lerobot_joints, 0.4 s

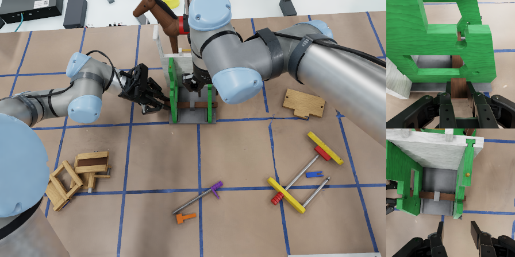R joints 110 -69 91 -118 -92 16, 565 -38 170, 9 1 -100, 6 -100 0, 45. L joints -85 -124 -103 -49 45 99, 607 103 39, -2 -71 -70, -100 3 1, 26. Camera 175 -20 791, 40 4 -91, -2 -100 -5
{"right_j1.pos": 110.0, "right_j2.pos": -68.7, "right_j3.pos": 90.6, "right_j4.pos": -117.8, "right_j5.pos": -92.0, "right_j6.pos": 16.5, "right_grip.pos": 51, "left_j1.pos": -85.4, "left_j2.pos": -124.3, "left_j3.pos": -103.2, "left_j4.pos": -48.9, "left_j5.pos": 45.1, "left_j6.pos": 98.5, "left_grip.pos": 30}

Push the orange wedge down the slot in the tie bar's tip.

{"right_j1.pos": 110.0, "right_j2.pos": -68.7, "right_j3.pos": 90.6, "right_j4.pos": -117.8, "right_j5.pos": -92.0, "right_j6.pos": 16.5, "right_grip.pos": 52, "left_j1.pos": -85.6, "left_j2.pos": -124.3, "left_j3.pos": -103.2, "left_j4.pos": -48.8, "left_j5.pos": 45.1, "left_j6.pos": 98.4, "left_grip.pos": 64}
